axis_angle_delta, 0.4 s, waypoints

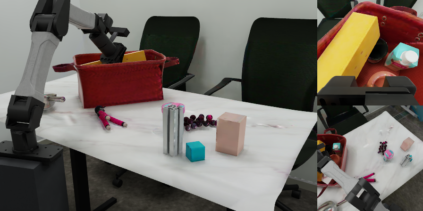R 543 -56 104, 60 -29 -74, -43 -90 0, 16. Camera -736 -593 432, 91 26 -32, 27 -96 -1

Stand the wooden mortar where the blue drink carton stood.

position: 0.3 0.5 9.1; rotation: -0.15 -0.98 -0.12 7.4; gripper: 0.0
